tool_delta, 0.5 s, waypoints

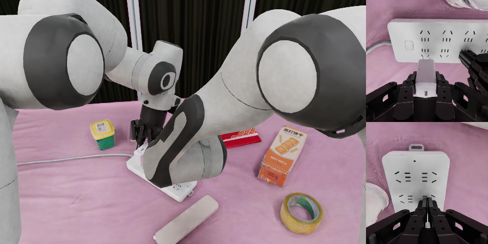R -50 702 578, -25 95 19, -60 0 -80, 1. L -119 648 624, -25 91 -32, 80 1 -60, 27. Camera 753, 0 65 76, 100 0 0

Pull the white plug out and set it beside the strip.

R498501480499501499499 L457480514499509501473
